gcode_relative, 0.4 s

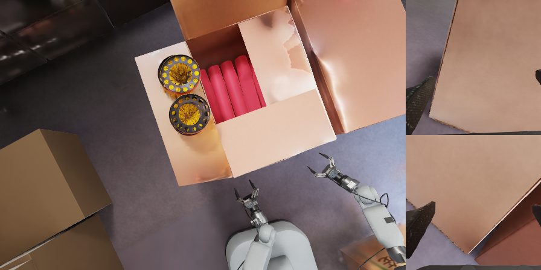R 530 -343 487, 73 44 -53, 64 -72 29, 100. L 490 87 449, 89 14 -43, 32 -87 38, 100. Camera 723 268 1794, 8 -2 -100, -24 -97 0

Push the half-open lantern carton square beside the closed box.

T1 G91 G1 X-10.5 Y-1.1 Z5.6 A0.0 B0.0 C0.0 S100.4
T2 G91 G1 X-11.1 Y-2.3 Z5.7 A0.0 B0.0 C0.0 S100.3
